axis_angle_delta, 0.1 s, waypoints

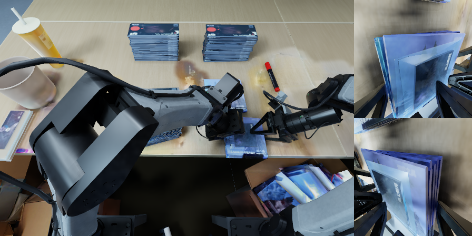R 277 -255 36, 1 65 -76, -4 -76 -65, 65. L 277 -166 32, -2 -59 -81, 1 -81 59, 65. Camera 61 10 544, 47 1 -88, 1 -100 0

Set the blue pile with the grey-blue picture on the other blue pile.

right position: -0.5 2.0 4.5; rotation: 0.93 0.29 0.22 2.3; gripper: 6.4
left position: -0.2 -1.6 3.4; rotation: -0.87 -0.35 -0.35 5.2; gripper: 6.5
